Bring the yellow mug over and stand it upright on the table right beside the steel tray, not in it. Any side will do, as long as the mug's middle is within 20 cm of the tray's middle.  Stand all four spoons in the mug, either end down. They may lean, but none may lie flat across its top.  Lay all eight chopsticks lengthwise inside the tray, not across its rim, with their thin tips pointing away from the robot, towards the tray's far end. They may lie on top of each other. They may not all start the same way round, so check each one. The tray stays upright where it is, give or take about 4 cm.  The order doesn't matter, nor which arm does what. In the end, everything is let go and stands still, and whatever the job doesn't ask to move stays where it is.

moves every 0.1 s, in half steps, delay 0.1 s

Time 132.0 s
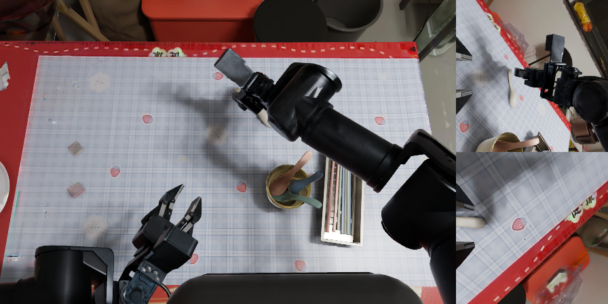C573 R512712358472582550567480571035e572632270 L483671283534547581577535447034e385615229

R518524493485512521500
R516518495489510511500
R504508496496504506500
R500506496
R498506494
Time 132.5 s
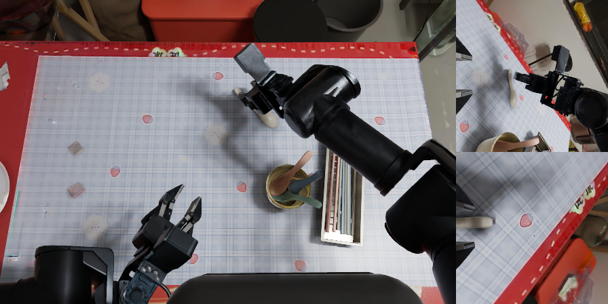C573 R515715358466582547573492568035e574633269 L483671283534547581577535447034e385615229

R500504496
R500504496
R500504496
R500504496
hold
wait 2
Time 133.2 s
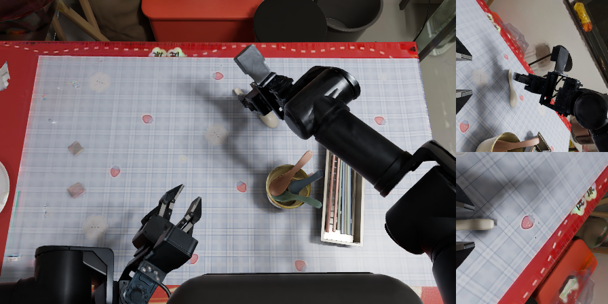C573 R515715357466582546573492568035e573634269 L483671283534547581577535447034e385615229

hold
R500508502
R498518506
R494532508
R489538509
R489534509
R491528509
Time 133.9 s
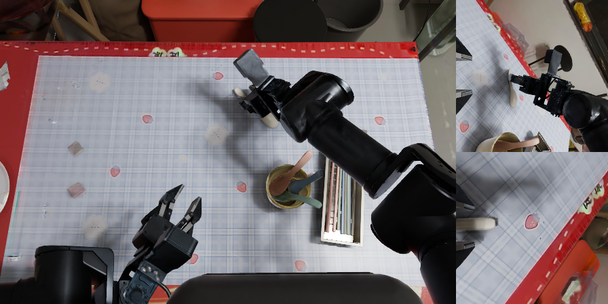C573 R514723359466582546573493568035e567633270 L483671283534547581577535447034e385615229

R494518508
R496510506
R496502506500500500464
R498500504500500500464
R502500502500500498475
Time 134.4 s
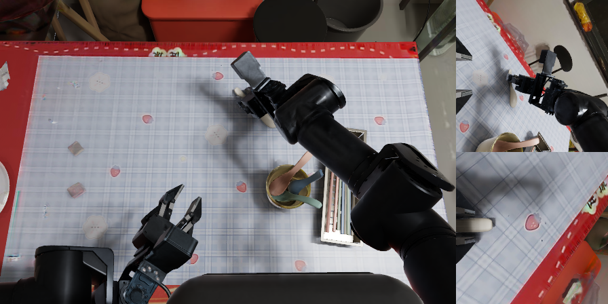C573 R513726360465582546573493568015e560632270 L483671283534547581577535447034e385615229

R502500502500500498485
R502500500500500498485
R502500500500500498485
R502486500
R500472502
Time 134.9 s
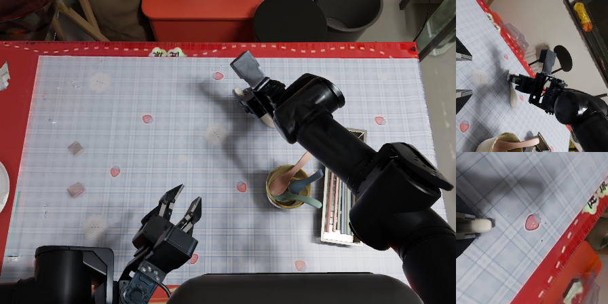C573 R513725360466582546573492568015e562632271 L483671283534547581577535447034e385615229

R498446502
R498426502e568488510
R498432504e555484511
R504448508
R500472504
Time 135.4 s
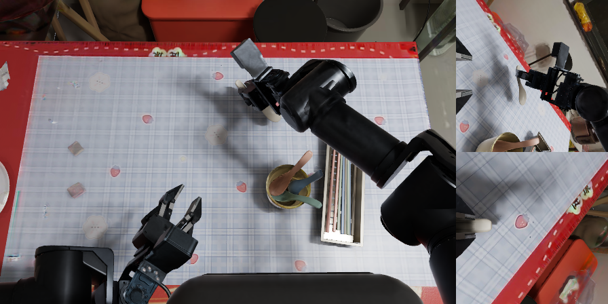C573 R513712359466583545573493568015e571630272 L483671283534547581577535447034e385615229

R498488504
R498496504
R498496502
R498496502
R496496502
